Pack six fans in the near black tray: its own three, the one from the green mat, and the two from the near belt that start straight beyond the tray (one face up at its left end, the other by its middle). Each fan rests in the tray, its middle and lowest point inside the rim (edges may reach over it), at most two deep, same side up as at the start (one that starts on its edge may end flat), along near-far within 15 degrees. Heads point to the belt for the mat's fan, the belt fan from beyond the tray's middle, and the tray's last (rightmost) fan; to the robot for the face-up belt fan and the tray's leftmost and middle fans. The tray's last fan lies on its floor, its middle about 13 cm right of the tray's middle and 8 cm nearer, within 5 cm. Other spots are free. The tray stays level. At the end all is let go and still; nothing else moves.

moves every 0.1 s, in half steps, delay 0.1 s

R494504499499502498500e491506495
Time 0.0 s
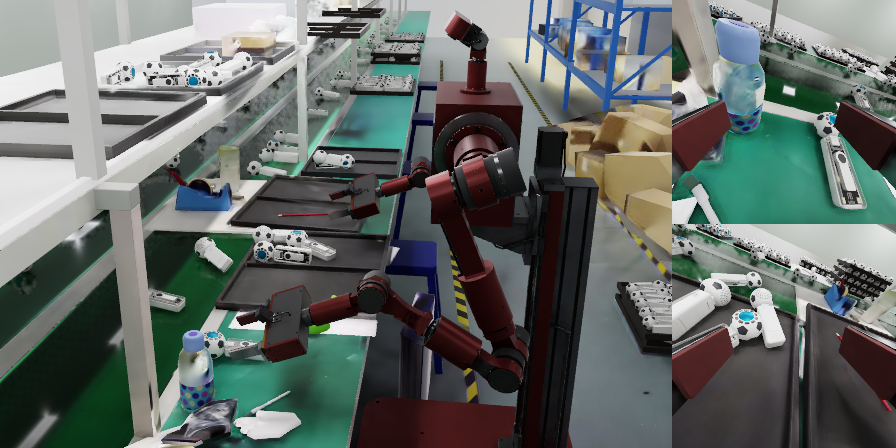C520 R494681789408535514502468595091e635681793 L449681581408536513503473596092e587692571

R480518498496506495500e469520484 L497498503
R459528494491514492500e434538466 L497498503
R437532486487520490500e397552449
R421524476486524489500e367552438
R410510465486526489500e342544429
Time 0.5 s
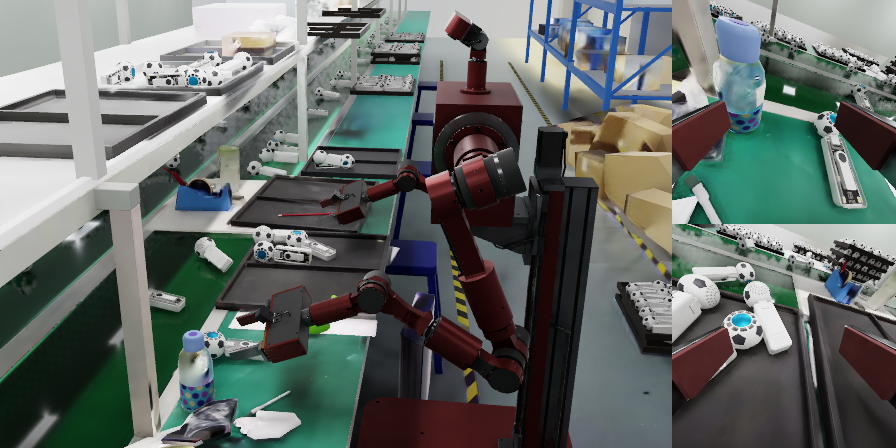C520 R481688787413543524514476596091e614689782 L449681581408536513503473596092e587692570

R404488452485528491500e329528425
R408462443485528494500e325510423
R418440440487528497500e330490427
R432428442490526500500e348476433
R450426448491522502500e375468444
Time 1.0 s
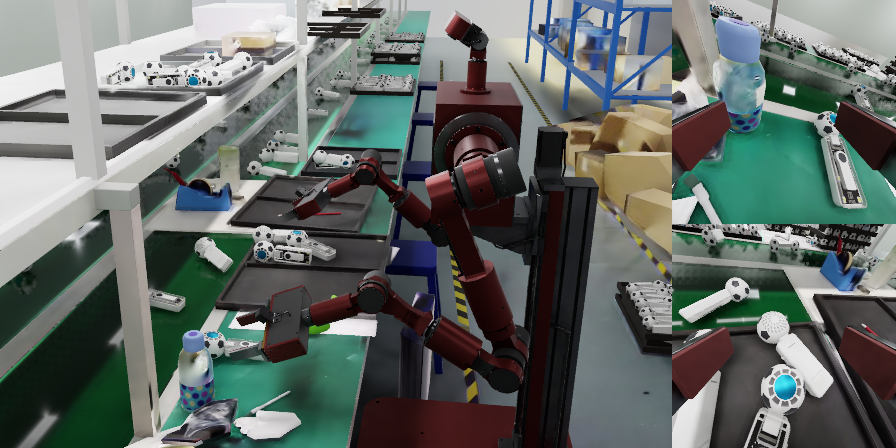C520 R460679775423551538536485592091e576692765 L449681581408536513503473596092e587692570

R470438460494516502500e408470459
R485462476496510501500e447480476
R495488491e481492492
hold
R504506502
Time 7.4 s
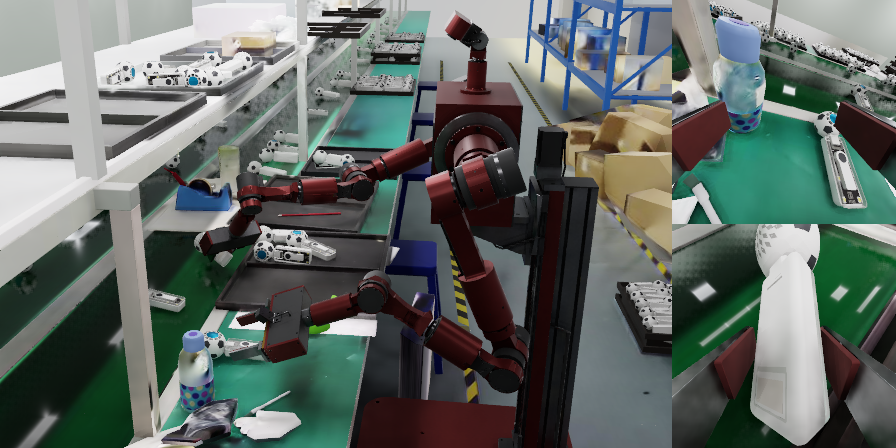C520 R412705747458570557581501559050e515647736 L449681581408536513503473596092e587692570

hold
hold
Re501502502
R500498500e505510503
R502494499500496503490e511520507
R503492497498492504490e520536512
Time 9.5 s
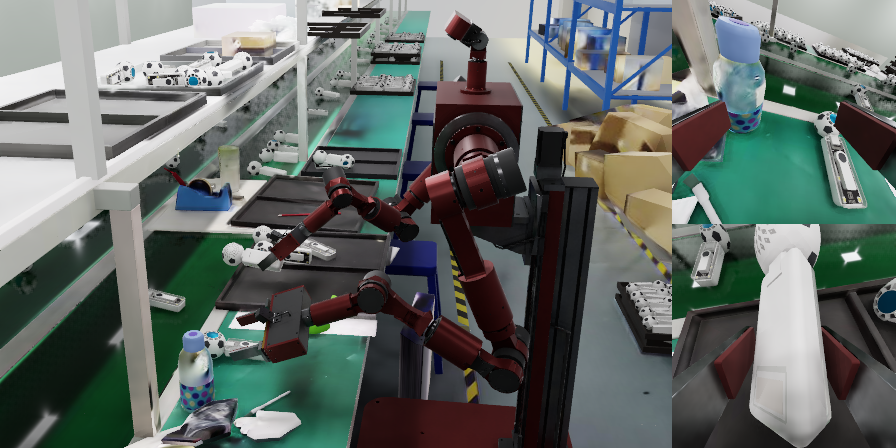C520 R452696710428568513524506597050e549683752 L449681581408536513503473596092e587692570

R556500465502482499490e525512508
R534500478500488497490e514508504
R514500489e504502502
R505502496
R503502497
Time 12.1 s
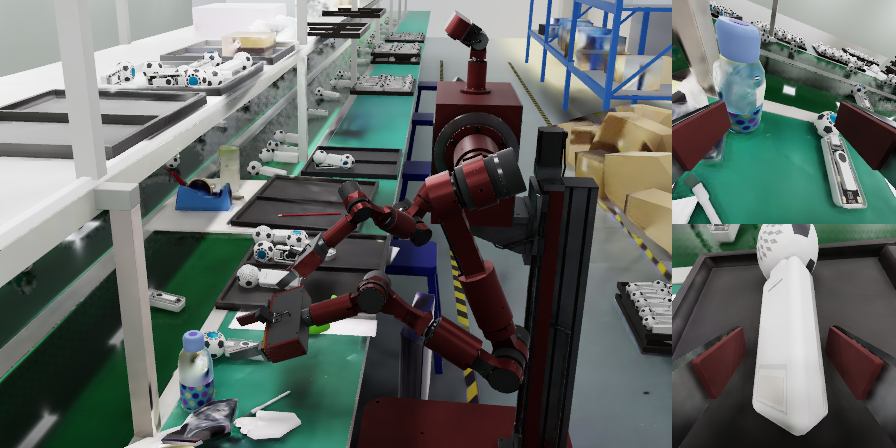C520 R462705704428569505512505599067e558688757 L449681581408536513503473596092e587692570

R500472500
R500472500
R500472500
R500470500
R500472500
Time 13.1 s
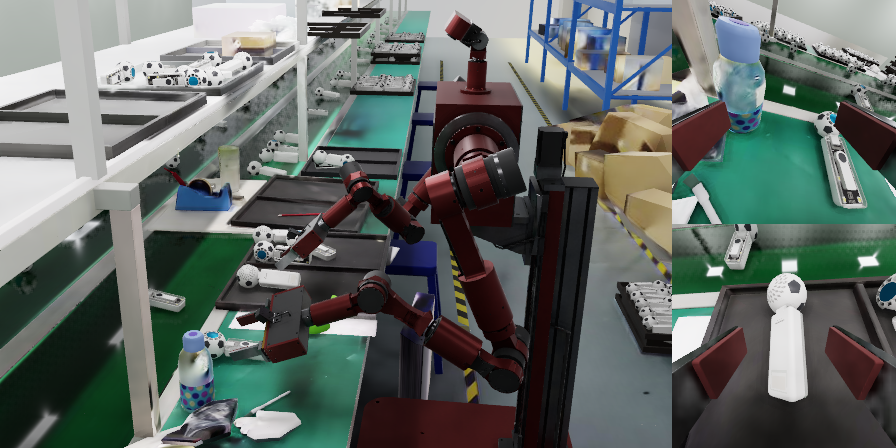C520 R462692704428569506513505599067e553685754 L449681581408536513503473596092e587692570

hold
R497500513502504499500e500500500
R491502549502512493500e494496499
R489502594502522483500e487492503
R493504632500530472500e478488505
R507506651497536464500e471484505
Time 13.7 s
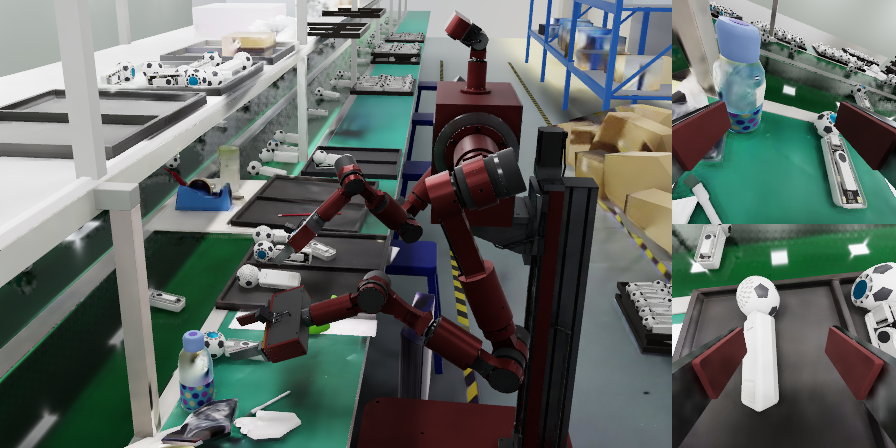C520 R461692718436575514524503597067e551684754 L449681581408536513503473596092e587692570

R525510655493538459500e468482508
R545510644488536456500e468480511
R560508624481532454500e468478511
R569504601473528455500e469478512
R568498574470524460500e470480514
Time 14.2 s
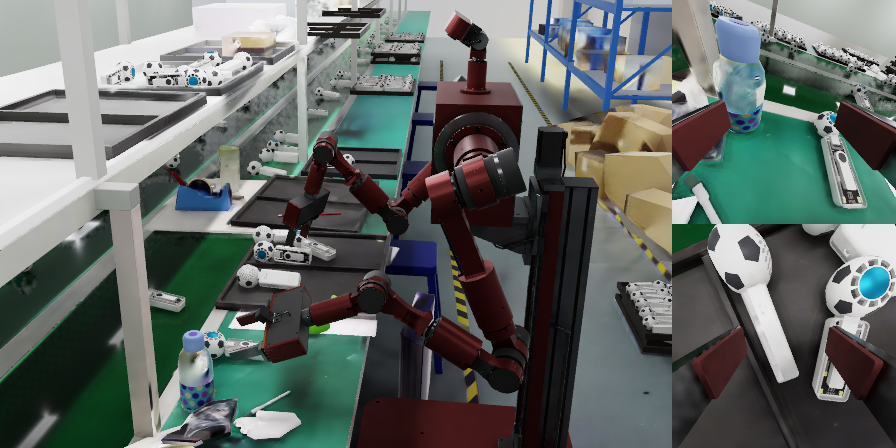C520 R473695757481597516554497584067e542679756 L449681581408536513503473596092e587692570

R560494549472518469500e477484513
R545494530477512478500e485488510
R527494514484506487500e491492505
R509498505493502495500e497498503
hold
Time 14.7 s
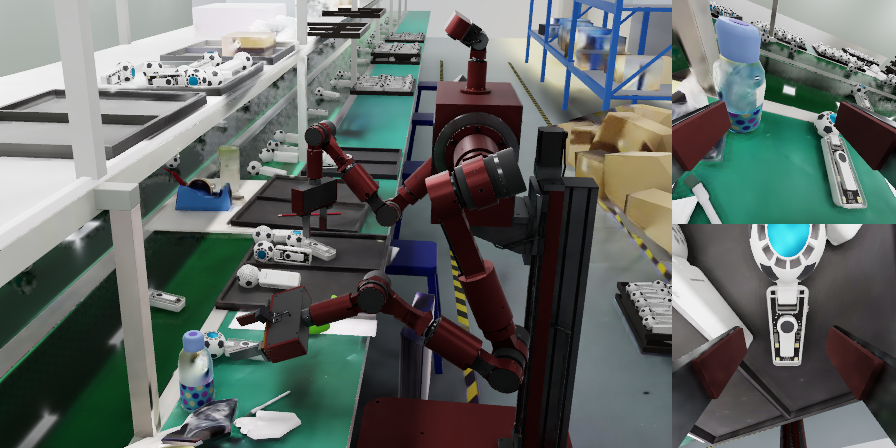C520 R483694765499600500562500578067e538676758 L449681581408536513503473596092e587692570

hold
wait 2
R498510501
R497520503
R497524503
R497524503
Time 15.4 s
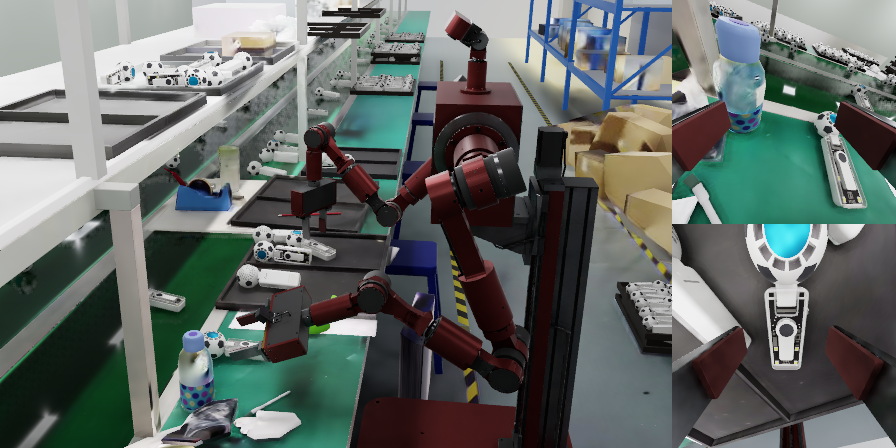C520 R482696765500600500562500578067e539676758 L449681581408536513503473596092e587692570

R500524503
R500524500
R500526500
R500526500
R500526500
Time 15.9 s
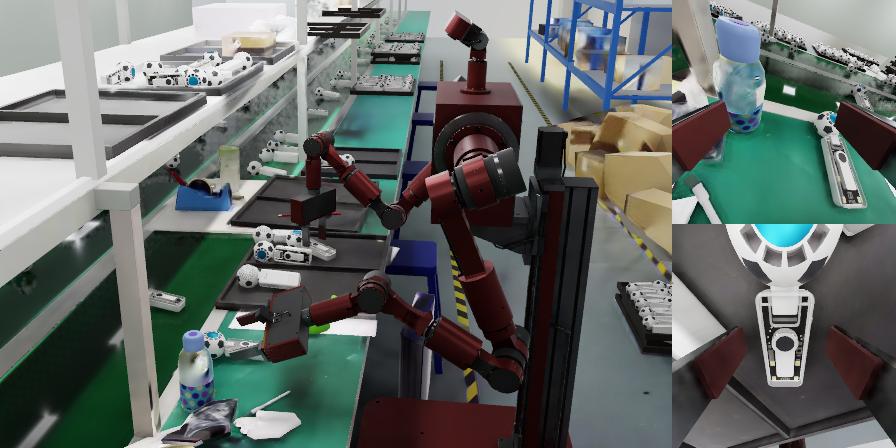C520 R482702766500600501562500579067e542678758 L449681581408536513503473596092e587692570

R500524500
R502524499
R502524499
R500514500500500500460
R500504500500500500460
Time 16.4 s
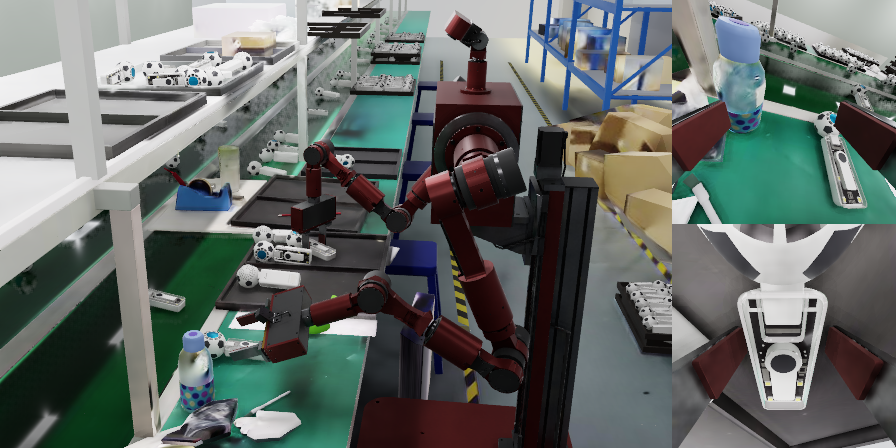C520 R482709766500600501562500579056e545680757 L449681581408536513503473596092e587692570

R500502500500500500460
R500502500500500500460
R500500500500500500460
R500500500500500500460
R500488500
R500476500
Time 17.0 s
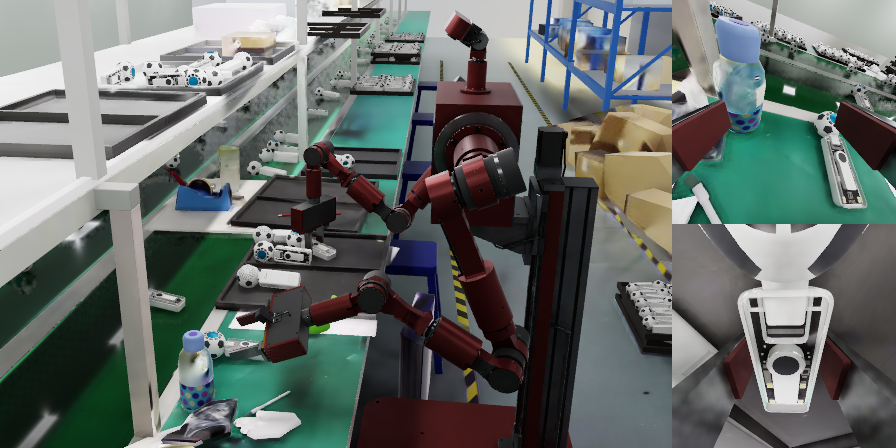C520 R482709766500600501562500579043e545680757 L449681581408536513503473596092e587692570

R502474499
R500472500
R498472501
R498472501
R500472500
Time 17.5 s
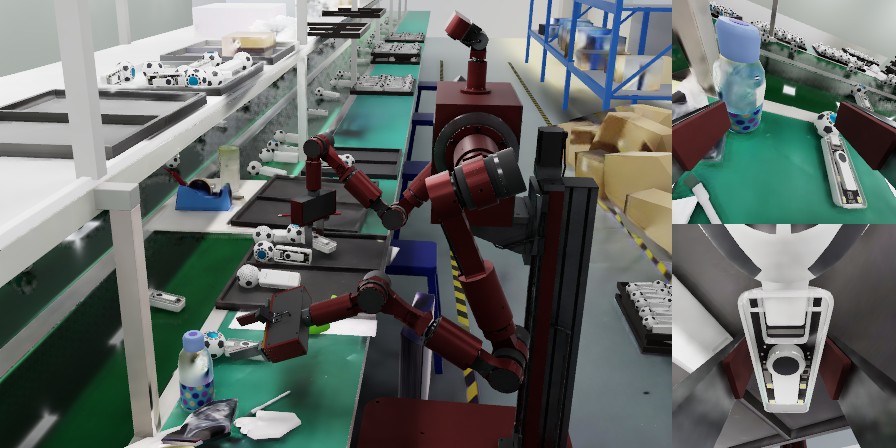C520 R482702766500600500562500578043e542678758 L449681581408536513503473596092e587692570

R500472500
R500484500
R500494500
hold
hold
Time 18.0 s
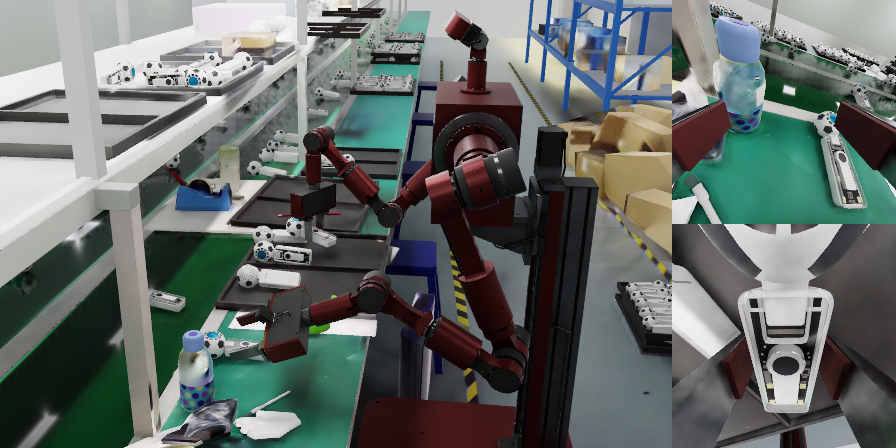C520 R482698766500600500562500578043e539676758 L449681581408536513503473596092e587692570

R494496502500506503490e499498496
R481484505499522508490e493492482
R467468514498542517490e485484466
R458456521495560522490e478476448
R458450531490576523490e476466435
R470454542486588521490e474458426
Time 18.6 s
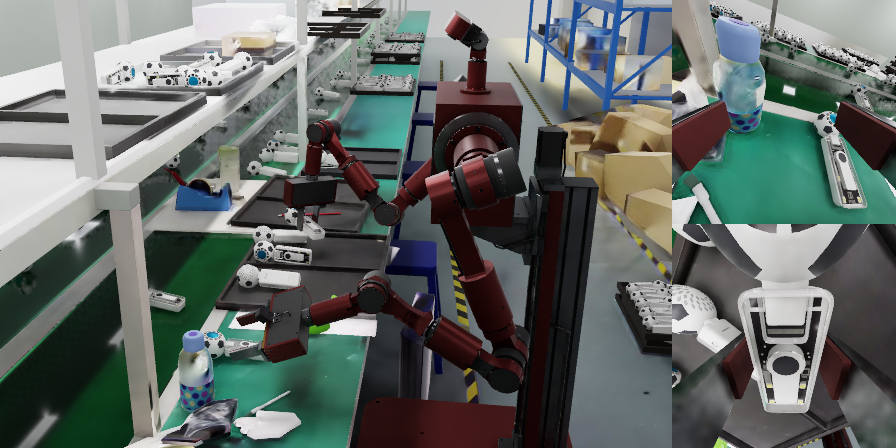C520 R474689771485599500589514543043e535671748 L449681581408536513503473596092e587692570

R489464550484598518490e477452421
R516482551482604509490e480448418
R542504548481604502490e484444420
R566524537482600494490e490444421
R586538523483594485490e495444427
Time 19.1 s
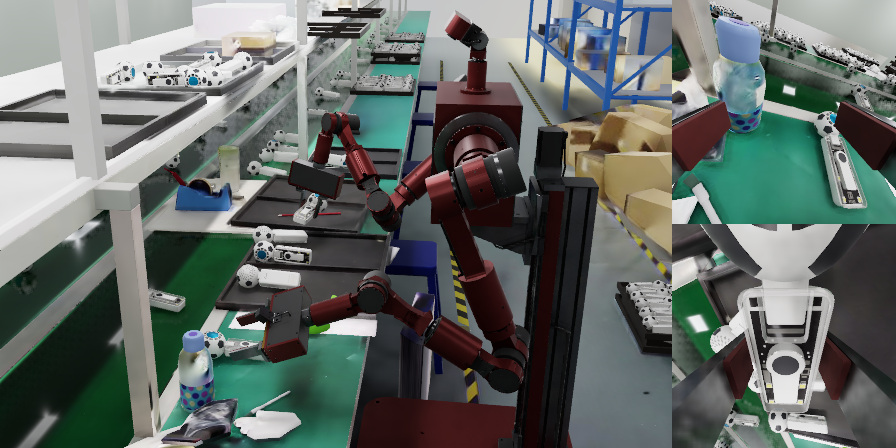C520 R479686785479598504588521458043e531660730 L449681581408536513503473596092e587692570

R599544507485582481490e498448434
R601546495488570479490e503454443
R591540488492556478490e503462453
R571530486495538481490e504472466
R542516489498522488490e504484479
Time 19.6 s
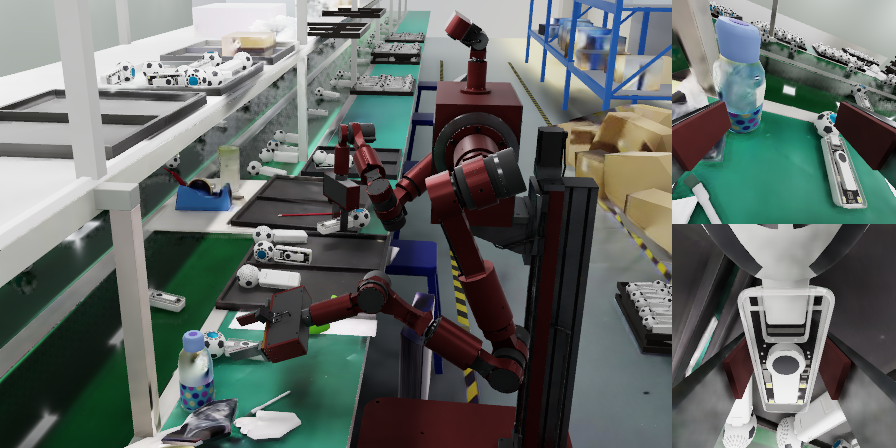C520 R504697786499600502544502410043e531648716 L449681581408536513503473596092e587692570

R516506495499508496490e502494490
R504502499
hold
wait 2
R501508502500514500490
R507516505500530500490
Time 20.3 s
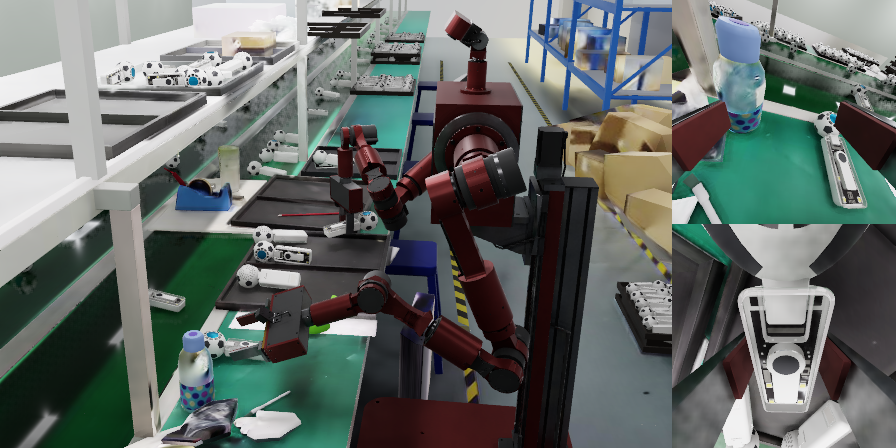C520 R508699785503600501536500407043e531646713 L449681581408536513503473596092e587692570

R508518504500534500490
R507518505500536500490
R507520505500536500490
R507522505500534500490
R507524505500528500490
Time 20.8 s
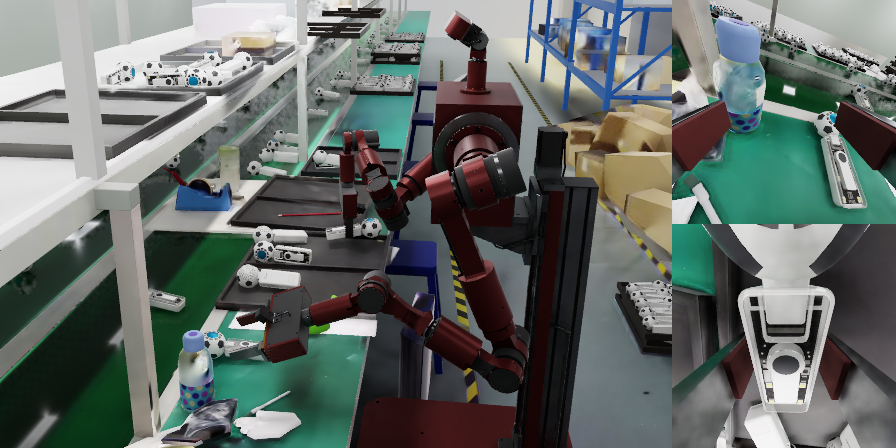C520 R509703787503600500504500400043e531646714 L449681581408536513503473596092e587692570

R505522503500522500490
R503514500500512500490
R501510502500508500490
R501512502500508500490
R501508502500506500517
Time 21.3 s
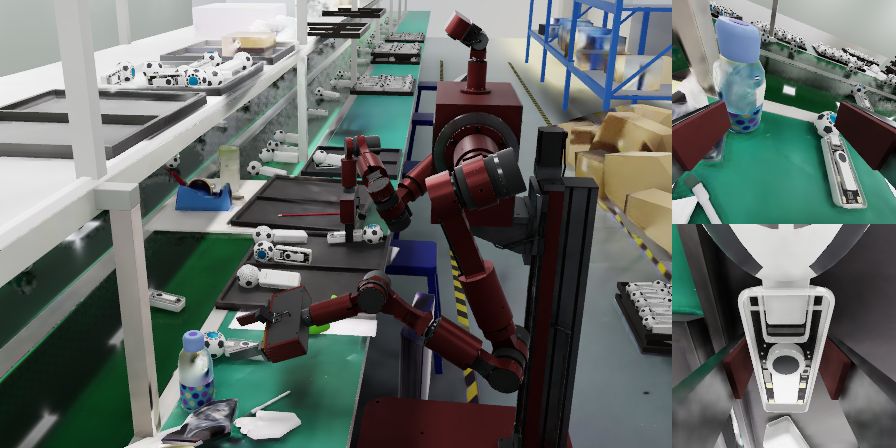C520 R511707787503600500488500401043e531647714 L449681581408536513503473596092e587692570

R502504499500502500517
R500502500500500500512
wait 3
R500488500
R500476500
R502472499
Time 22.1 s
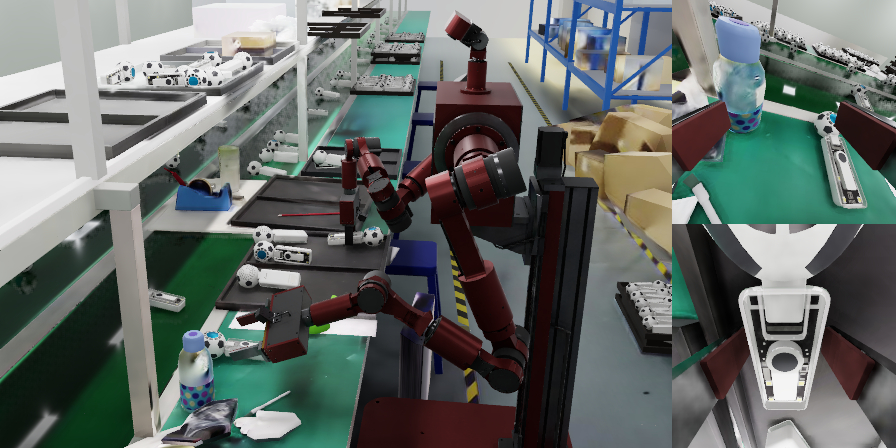C520 R511707787503600500487500401061e531647714 L449681581408536513503473596092e587692570

R500472500
R498472501
R498472501
R500484500
R500496500
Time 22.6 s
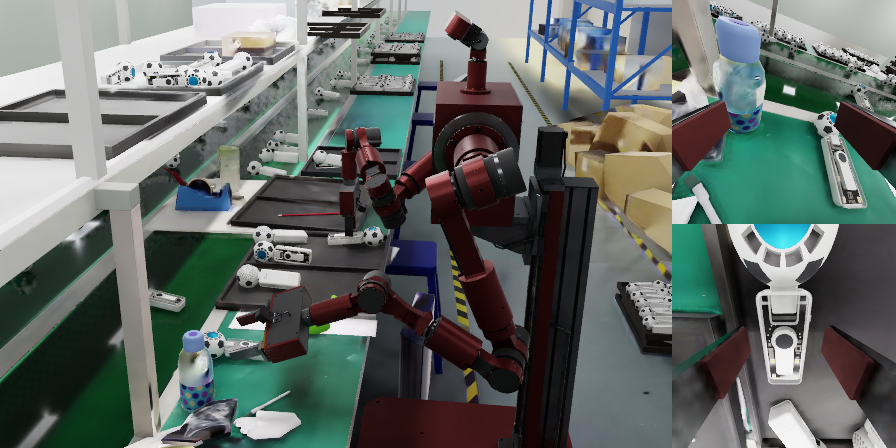C520 R511700787503600500487500401061e529645714 L449681581408536513503473596092e587692570

hold
hold
R490498498e502500499
R461494490501500504500e500502500
R427488480501502507500e501504502
R401482467499500508500e499506506
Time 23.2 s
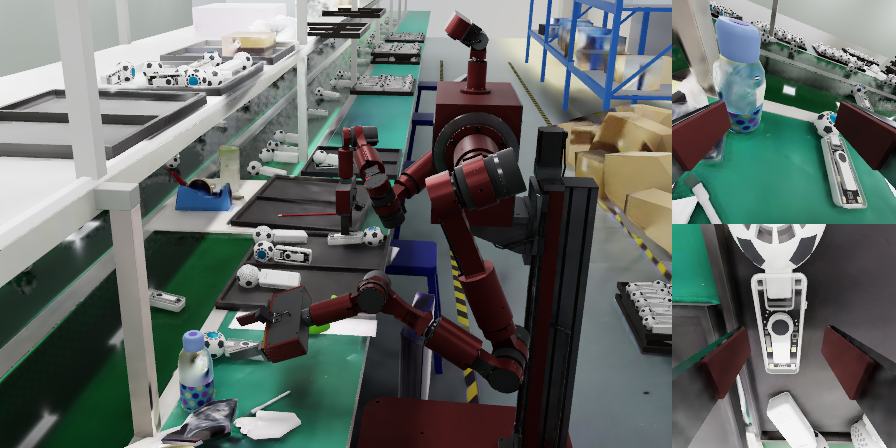C520 R505699786501600500486500401061e529645714 L449681581408536513503473596092e587692570

R387478453498500510500e499508508
R384476437499500508500e501510507
R391478423e501510507
R407484413499500498500e500512510
R427492413e499512511
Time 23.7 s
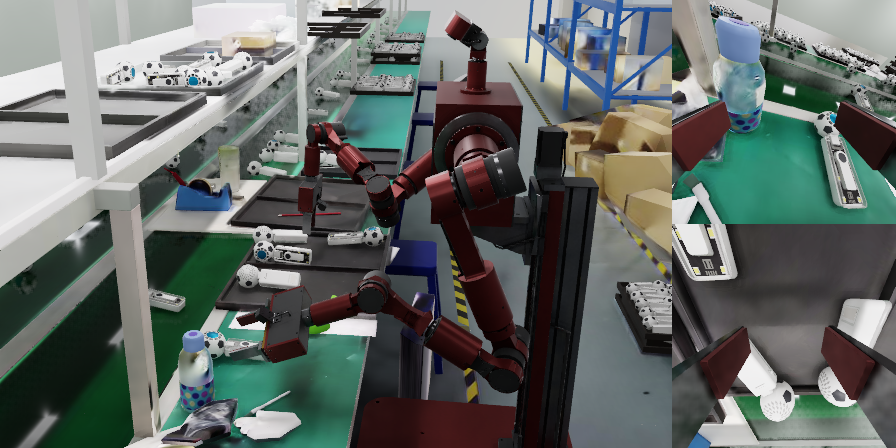C520 R476693770495600499484499401061e529647716 L449681581408536513503473596092e587692570

R446498420501500494500e501510507
R463504429502500493500e499508508
R478506448502500493500e501508507
R490504469e501504504
R497502490e501502502
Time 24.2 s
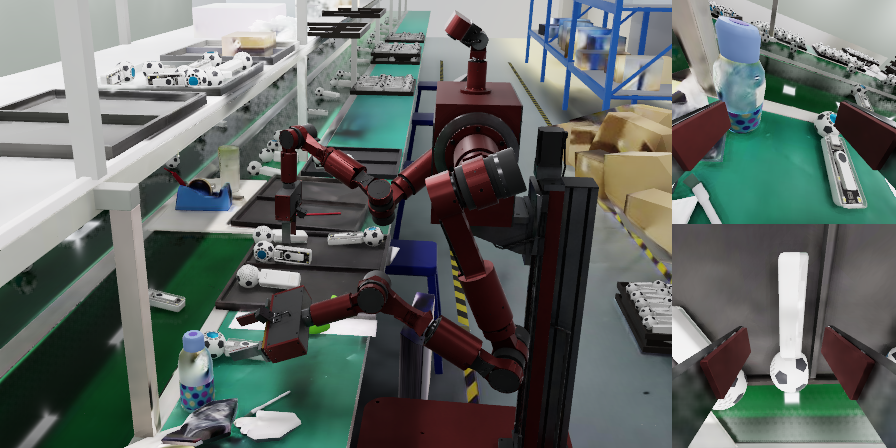C520 R465693752499600500484500401061e529649717 L449681581408536513503473596092e587692570

hold
hold
hold
hold
R497510500502502499491
R496520498502502499491
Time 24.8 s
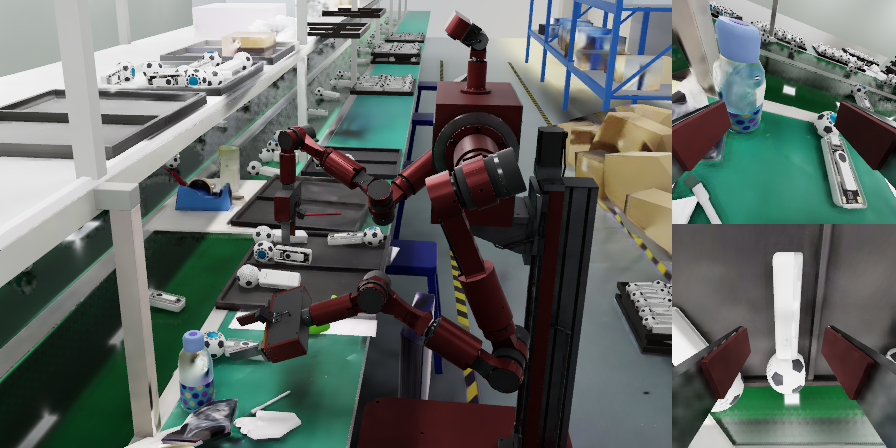C520 R465693751500600500483500401058e529649718 L449681581408536513503473596092e587692570

R497526500
R497526500
R499526498e506492485
R500526500e506488482
R500526497
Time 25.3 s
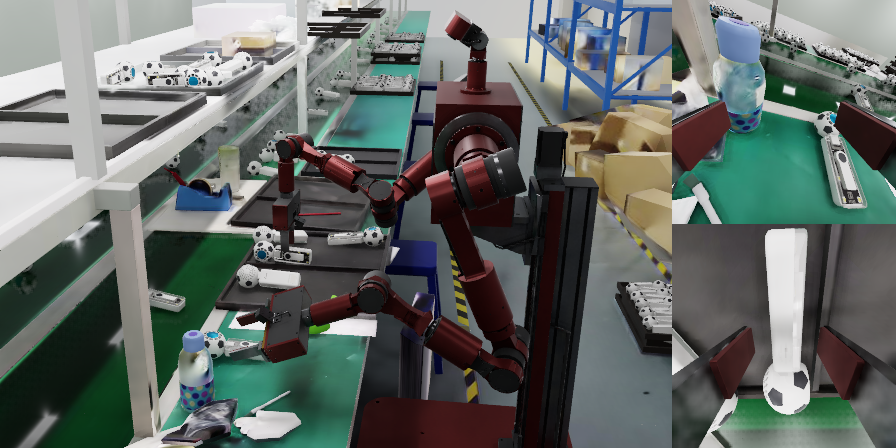C520 R464700750500600500482500402053e530650717 L449681581408536513503473596092e587692570

R502526499
R502514499
R500514500
R500518500e503490487
R500516500e500486484
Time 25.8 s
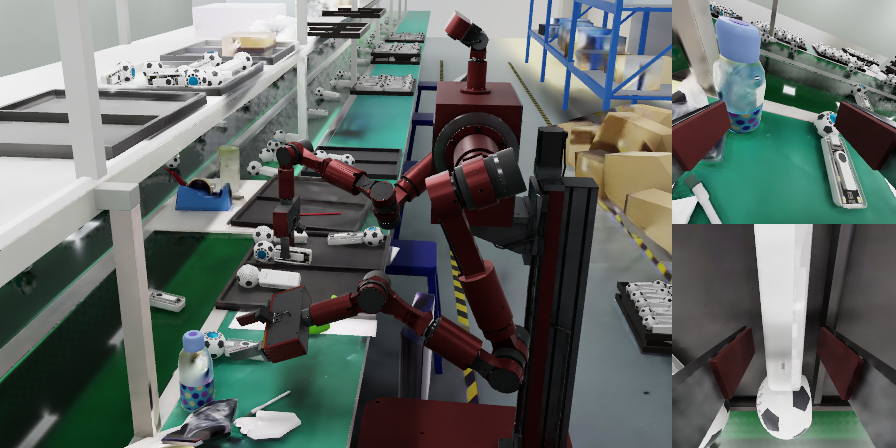C520 R464705751500600501483501402053e531650716 L449681581408536513503473596092e587692570

R500506497500500500460
R500502500500500500460
R500500500500500500470
R500500500500500500474
R500500500500500500474
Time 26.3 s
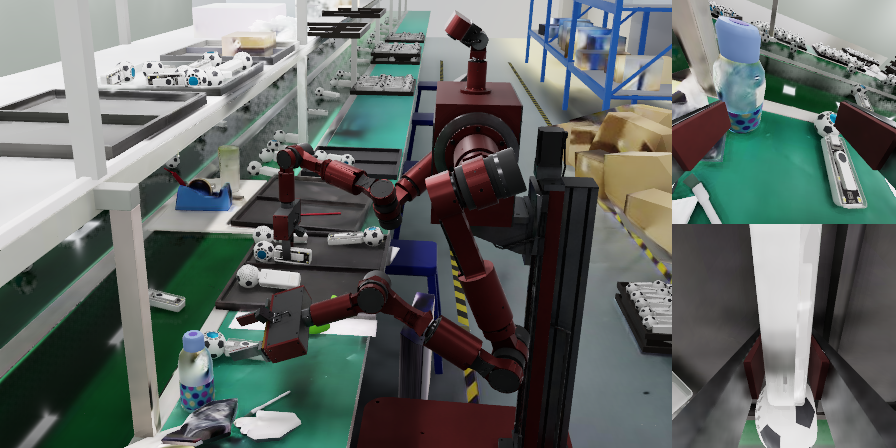C520 R464707750500600501482501402027e531648714 L449681581408536513503473596092e587692570

R500500500500500500474
R500488500
R500478500
R500472500
R500472500
R500472500
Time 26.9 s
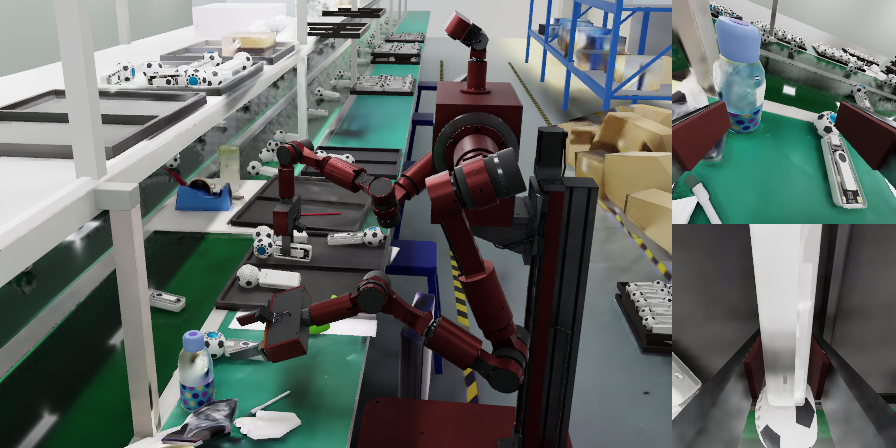C520 R464703750500600500482500402027e531647714 L449681581408536513503473596092e587692570

R500472500e491478489
R499482498e494482489
R499494498
hold
hold
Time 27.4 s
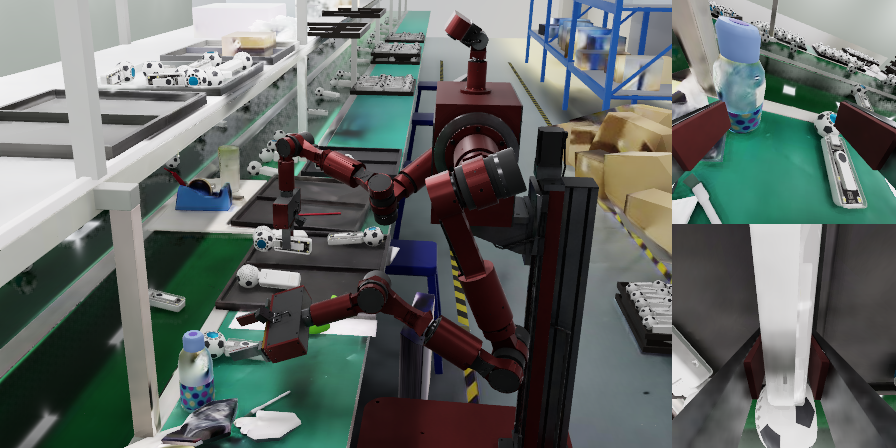C520 R464698750501600501482501402027e530644713 L449681581408536513503473596092e587692570

R500500500500454500490
R500500500500406500490
R500500500500394500490
R500500500500394500490
R501502502500396500490
R500502503500396500490
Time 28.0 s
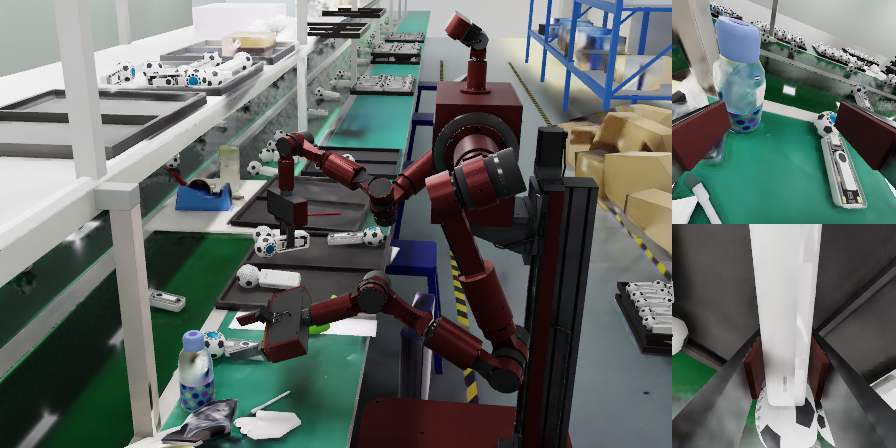C520 R463698751500600501571501430027e530649717 L449681581408536513503473596092e587692570

R501500502500396500490
R501500502500396500490
R500502503500394500490e500532538
R500502503500394500490e500532541
R501502502502396499490
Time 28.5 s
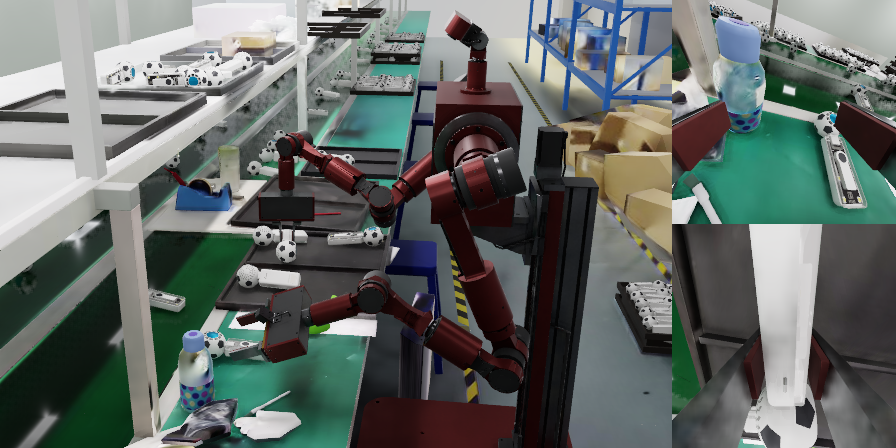C520 R463698750499600501597501524027e530656724 L449681581408536513503473596092e587692570

R501500502500394500490
R494504505500426500490
R486510509500458500490
R483510508500464500490
R485512507500464500490
